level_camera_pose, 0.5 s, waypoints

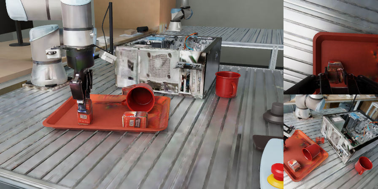R -168 293 734, 0 100 0, 9 0 100, 38. Camera 352, 0 34 94, 100 0 0
R458573434500600500509500600038

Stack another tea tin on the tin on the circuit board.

R459566434500600500509500600000
